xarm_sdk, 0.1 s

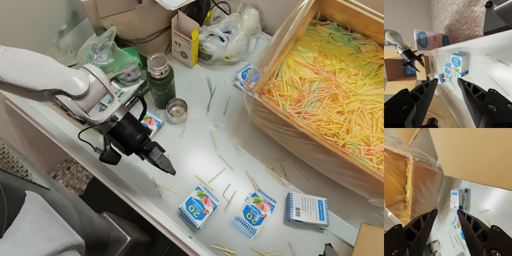R 249 -425 152, 84 17 -52, -46 -27 -84, 43. L 210 -57 150, -3 -83 -55, 4 55 -84, 43. Camera 102 -204 776, 32 23 -92, 58 -82 0
right.set_servo_cartesian([249.4, -424.7, 152.4, -121.5, -8.7, -73.4])
right.set_gripper_position(440)
left.set_servo_cartesian([209.6, -57.5, 149.7, -123.3, 0.9, 177.2])
left.set_gripper_position(446)

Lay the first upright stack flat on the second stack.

right.set_servo_cartesian([249.4, -424.8, 152.5, -121.5, -8.6, -73.5])
right.set_gripper_position(455)
left.set_servo_cartesian([209.6, -58.4, 151.6, -123.0, 0.8, 177.3])
left.set_gripper_position(449)
